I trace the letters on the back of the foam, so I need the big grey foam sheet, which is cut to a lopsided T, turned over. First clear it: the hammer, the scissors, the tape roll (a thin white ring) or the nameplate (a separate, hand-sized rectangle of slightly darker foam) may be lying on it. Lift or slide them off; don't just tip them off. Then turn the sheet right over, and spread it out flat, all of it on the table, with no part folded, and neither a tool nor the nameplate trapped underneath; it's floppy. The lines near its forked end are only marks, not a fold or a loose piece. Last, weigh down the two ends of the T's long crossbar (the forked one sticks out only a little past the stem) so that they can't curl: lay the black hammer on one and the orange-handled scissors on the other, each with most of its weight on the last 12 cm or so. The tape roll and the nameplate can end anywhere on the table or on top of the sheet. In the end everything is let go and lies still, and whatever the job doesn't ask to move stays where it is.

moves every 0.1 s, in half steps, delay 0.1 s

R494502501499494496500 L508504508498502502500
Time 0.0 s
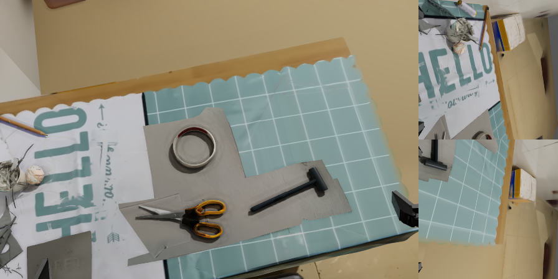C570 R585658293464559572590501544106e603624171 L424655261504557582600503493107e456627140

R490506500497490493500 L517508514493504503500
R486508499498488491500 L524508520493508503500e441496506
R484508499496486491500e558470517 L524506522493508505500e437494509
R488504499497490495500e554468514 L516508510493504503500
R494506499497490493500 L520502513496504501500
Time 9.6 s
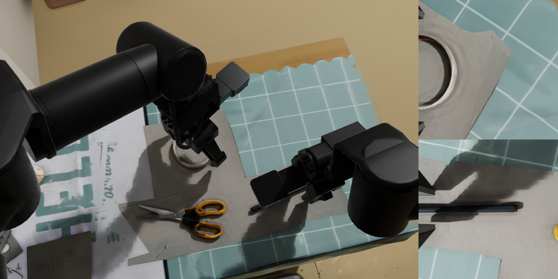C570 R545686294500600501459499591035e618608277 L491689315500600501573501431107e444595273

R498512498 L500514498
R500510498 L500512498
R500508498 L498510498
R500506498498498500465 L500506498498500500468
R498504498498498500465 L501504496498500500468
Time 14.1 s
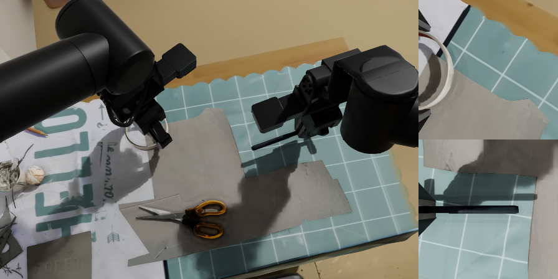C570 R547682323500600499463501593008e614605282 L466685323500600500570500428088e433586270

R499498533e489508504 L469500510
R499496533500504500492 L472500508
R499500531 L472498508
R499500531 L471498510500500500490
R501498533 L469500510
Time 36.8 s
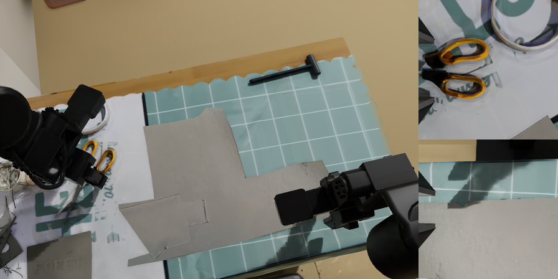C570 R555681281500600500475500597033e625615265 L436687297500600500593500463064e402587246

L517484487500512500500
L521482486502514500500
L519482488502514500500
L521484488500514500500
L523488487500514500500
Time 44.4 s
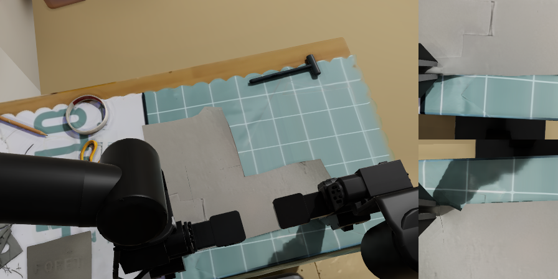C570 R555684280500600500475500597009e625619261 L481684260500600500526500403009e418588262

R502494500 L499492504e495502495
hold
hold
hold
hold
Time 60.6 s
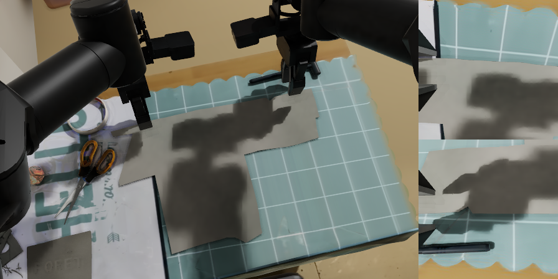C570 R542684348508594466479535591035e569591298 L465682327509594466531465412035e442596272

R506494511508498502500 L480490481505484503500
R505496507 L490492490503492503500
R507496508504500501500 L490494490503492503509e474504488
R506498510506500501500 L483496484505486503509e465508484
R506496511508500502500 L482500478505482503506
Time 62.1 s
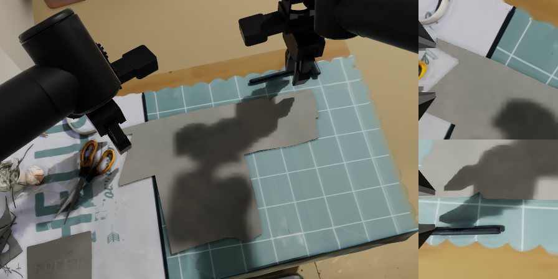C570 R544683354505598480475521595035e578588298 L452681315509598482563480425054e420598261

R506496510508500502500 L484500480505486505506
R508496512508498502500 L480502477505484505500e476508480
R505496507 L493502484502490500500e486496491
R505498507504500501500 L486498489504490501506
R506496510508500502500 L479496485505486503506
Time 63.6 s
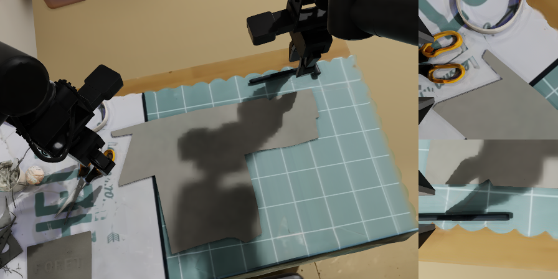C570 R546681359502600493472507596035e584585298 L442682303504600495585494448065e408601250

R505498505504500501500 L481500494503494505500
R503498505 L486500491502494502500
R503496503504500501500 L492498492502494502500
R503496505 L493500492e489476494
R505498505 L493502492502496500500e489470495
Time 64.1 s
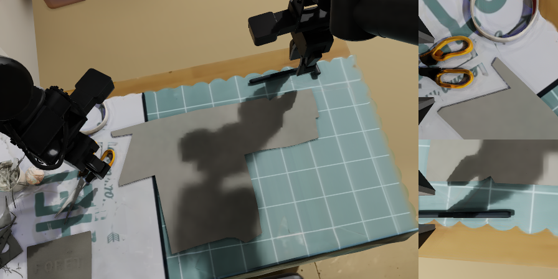C570 R547681360501600496472504596035e585584298 L440682302503600497588496454065e405598248

R503498505502500500500 L487498493503496503500
R503498505 L488498491501494504500
R503498503504500501500 L492498492502494502500
R505498505 L491500494
R503498505 L492500492502496502500e491480494
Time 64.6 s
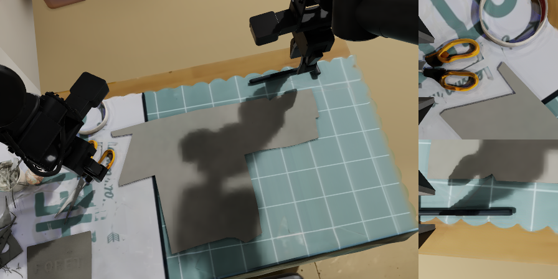C570 R547681361500600498472502596035e586584298 L438682300501600498591498458065e403594246

R503498505504500501500 L494502490502494502500e491478494
R503498505 L487498493502494502500
R503496503 L490498492502496502500
R503496503 L495498497
R503498503
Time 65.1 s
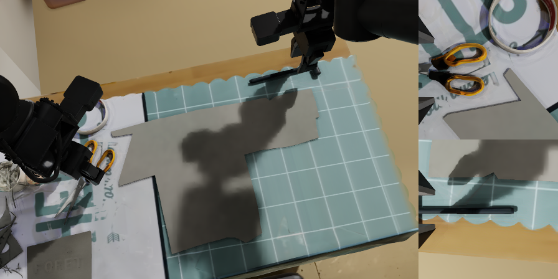C570 R547681361500600499471501596035e586584298 L436682298500600500592500461065e401592244

hold
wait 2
R502510500 L498510500
R500520500 L498520502
R498528498 L500526498
R497526497 L500524500
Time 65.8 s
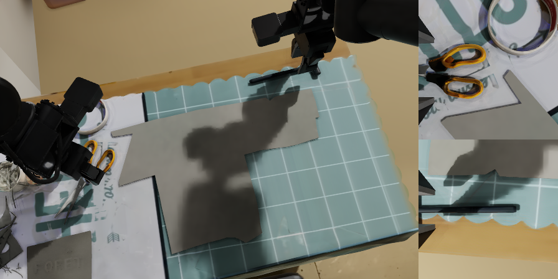C570 R548683362500600500472500596035e586585298 L436684299500600500592500461065e401592244

R497524497 L500522500
R497518497 L500516500500502500500
R497514497 L500514498
R498512500 L501514496
R496510499 L503512497e503494505
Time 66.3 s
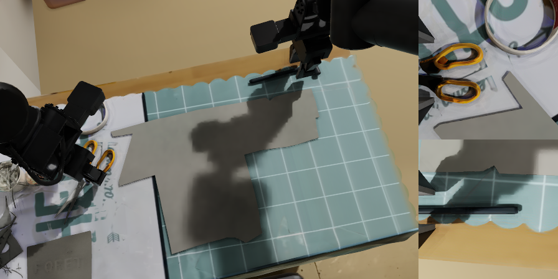C570 R548687362500600500472500596035e584588298 L435688299500600501592501461065e402594245

R496508499 L503508497e503492507
R496504499500502500465 L500502500500500500460
R498504500500502500465 L502500498498500500460
R496502499500500500477 L500500498500500500460
R497502497500500500492 L500500500500500500460
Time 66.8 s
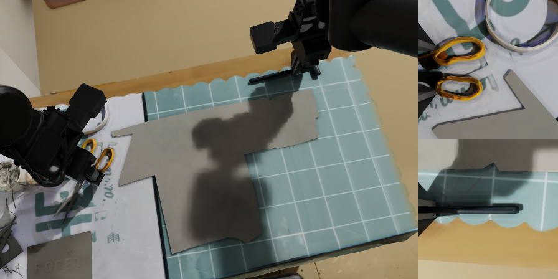C570 R548688362500600500473500596008e584588298 L436690299500600500592500461048e402593245

R497502497500500500492 L500500500500500500460
R498502498500500500492 L500500500500500500460
R498490498 L500488500
R498478498 L500476500
R502468502 L500468502
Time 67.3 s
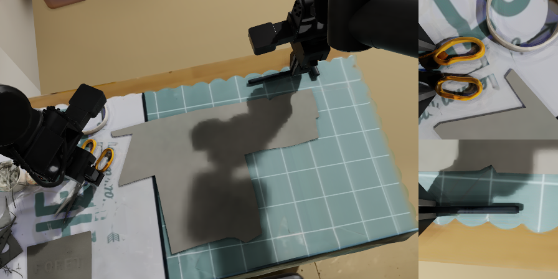C570 R547688361500600500472500596008e584588298 L436688298500600500592500461048e402593245

R503466503 L499468504
R502476502 L500476502
R503488503 L500488502
R504496501 L502496500
R504498501
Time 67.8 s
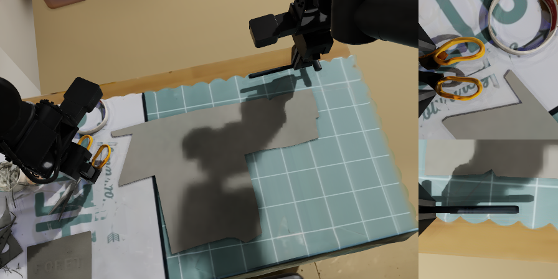C570 R547683361500600500472500596008e586584298 L436684299500600500592500461048e401591245

R504496501
R504496501
R502498500
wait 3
R498500489500510500492 L511500506500502500490
R497500477500520500492 L521500509500504500490
R491498476502520502492 L526500512
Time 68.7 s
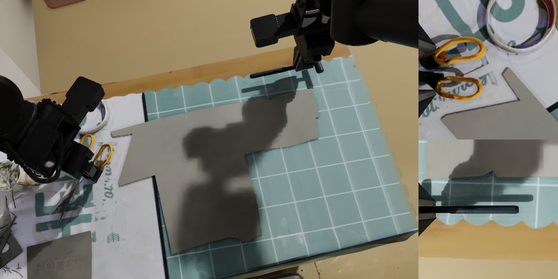C570 R548683360501600500478501598008e586584298 L437683299500600500592500460048e402591245

R489496475502520502492 L524500511500504500490
R491496476500522500492 L526500512500506500490
R489496477500522500492 L526500512
R489498477502522502492 L526500512500504500490
R491498474502522502492 L526502512500504500490
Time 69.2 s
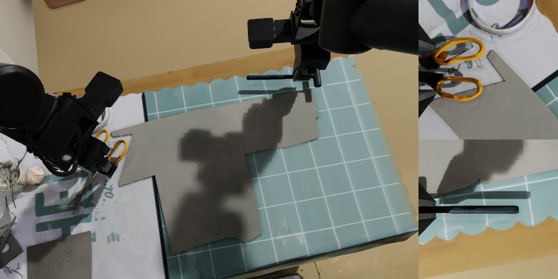C570 R547682353501600500499500600008e589583297 L444683302500600500590500456048e406591250

R493500474500522502492 L524502511500504500490
R489500475500522502492 L525502509500504502490e520490523
R491500474500522500492 L526502510500504502490e520490523
R491500474500520500492 L522502511500506502490
R490500473500522502492e509526496 L522502511
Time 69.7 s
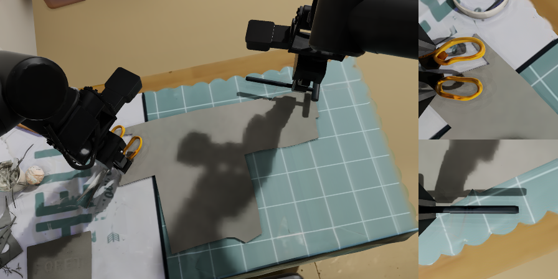C570 R546682347501600500520500598008e590584297 L451683304500600500588500453048e410590255

R490500473500524502492e511530494 L525502509500504500490
R488502473500522502492 L525502509500506500490
R489502475500522502492 L524502511
R491502476500522502492 L525502509500504500490
R495502478500520502492 L523502509
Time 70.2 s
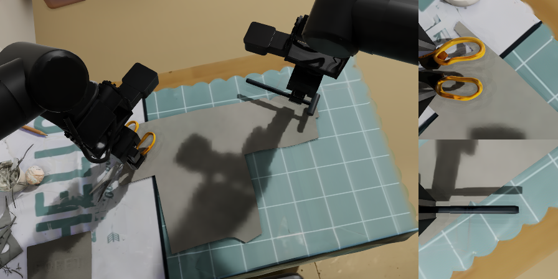C570 R544682340501600500540499592008e592590296 L457683307500600500586500449048e415590259

R495502485500514502492e502500498 L517502506
R495502487500514502492e502494500 L515504505500502500490
R502500492502514498492 L515506505500504500490e517492514
R498502489500514500492 L517506506e517492514
R499504487500514502492 L511504506500504502490
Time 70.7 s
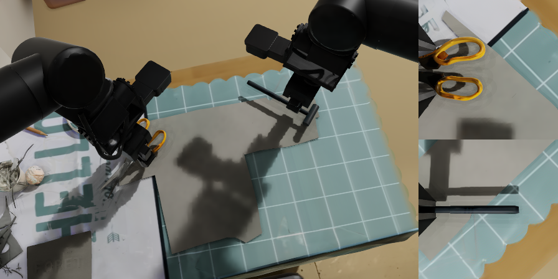C570 R543682335500600500552500585008e593592295 L462683309501600500585500447048e418589261

R498504489500512500492 L511504506
R499504494500508500492e500482502 L507504504
R497506495e499476504 L504506501
R506506501502502498492 L504510501
R500508498 L504514501
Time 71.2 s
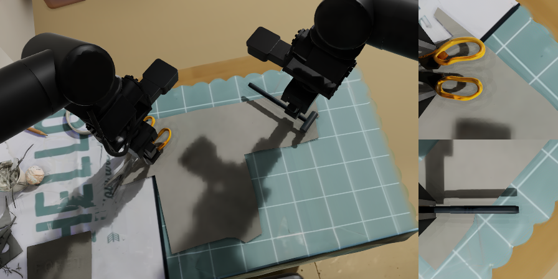C570 R543683333500600500559500581008e594591295 L464684310500600501584500446048e420589263

R500508498500504500492 L504514499
R499510496 L504512499
R499510496500504500492e497488503 L504512499
R499510496e497486503 L504512501
R504506501503502497492 L504514501498502500490
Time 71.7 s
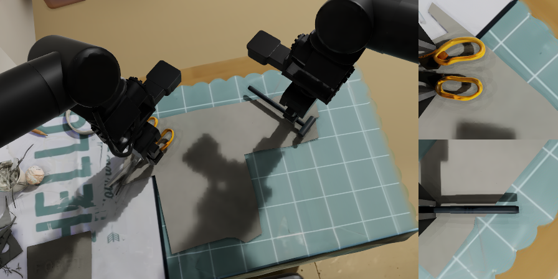C570 R542686331499600499561501579008e594591295 L465686310500600501584500446048e422590264

R498506500 L504512501
R496508499 L501512496
R498510500 L499512496
R500510500 L498512498
R500510500 L500510498
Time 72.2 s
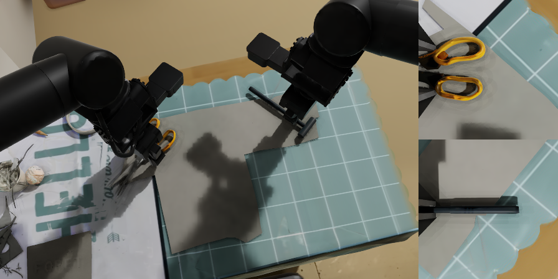C570 R543687331500600500562500579008e594591295 L466688311500600500583500445048e423591264

R500508500e495492503 L500510498
R498506500500500500526e495490503 L500508498500500500519
R500502502500500500526 L500506498500500500519
R498502500500500500521 L498504498500500502516
R498500502500500500506 L498504498
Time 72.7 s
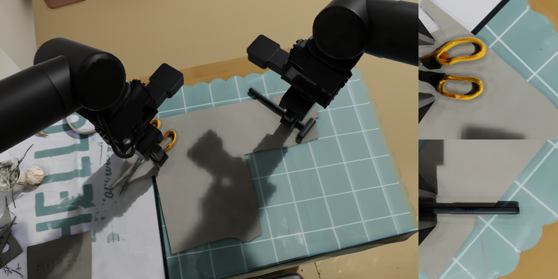C570 R543688331500600500562500579030e593590295 L466689311500600500584500445063e423592264

L501504496
L500504498
hold
hold
hold
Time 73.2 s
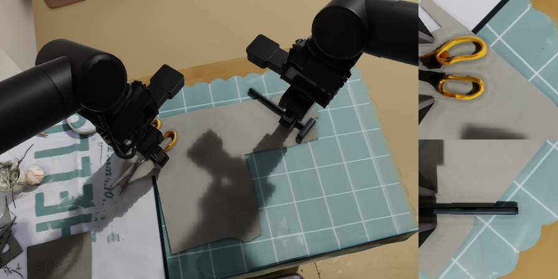C570 R542688331500600500562500579033e593590295 L466689310500600500583500445065e423592265

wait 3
R500488500 L500488500
R500476500 L500476500
R500470500 L500468502
R500480502 L499476504
R500480502 L499476504
R500474500 L500472502
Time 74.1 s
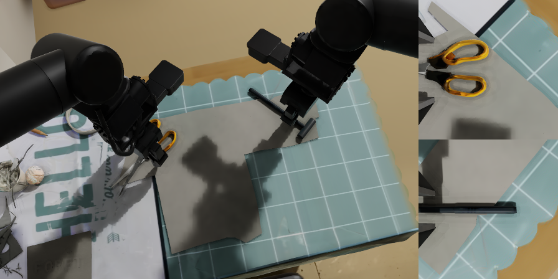C570 R543684331500600500562500579033e594587296 L466685310499600500584500445065e422590264

R498466502 L501466504
R498478502 L502476502
R498480502 L500476502
R500474498e502472500 L500472502
R500468502e504466501 L499466504
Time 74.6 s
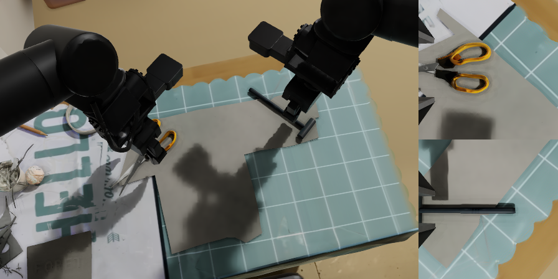C570 R542678331500600499562501578033e594584296 L466679310499600499584500445065e422587264

R503480503 L502478502
R500492500 L500490502
L500496502e500486500
L500496502e500486500
L500496502
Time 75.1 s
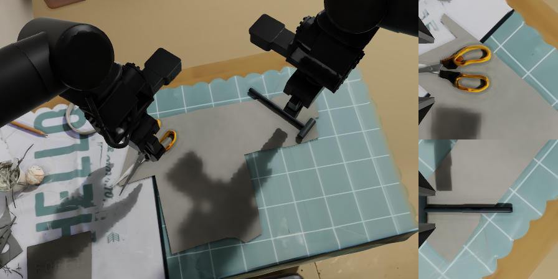C570 R542674332500600500562500579033e595581296 L465676310500600500584500445065e421584264

L502496500
hold
hold
hold
hold
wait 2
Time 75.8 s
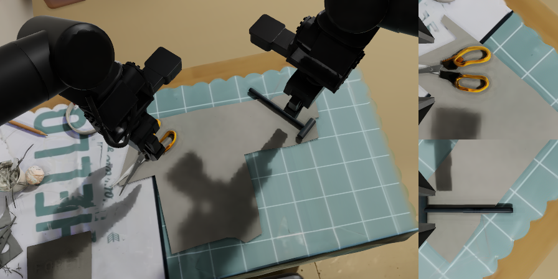C570 R542674331500600500562500579033e595581296 L466675310499600500583500445065e421583264

hold
hold
hold
hold
hold
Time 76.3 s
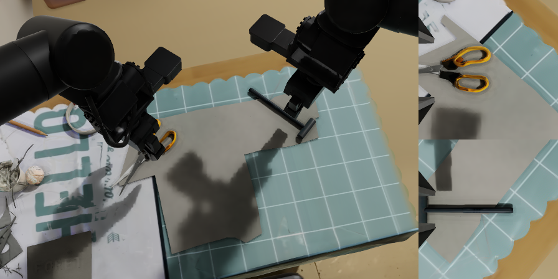C570 R542674331500600500562500579033e595581296 L466675310500600500583500445065e421583264

hold
hold
hold
hold
hold
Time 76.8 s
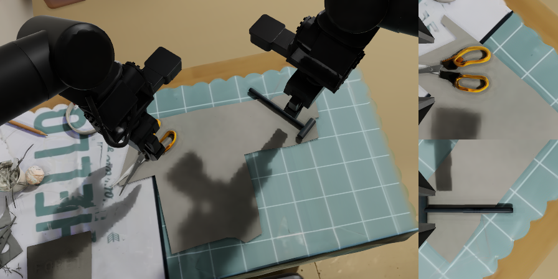C570 R542674331500600500562500579033e595581296 L466675310500600500583500445065e421583264

done
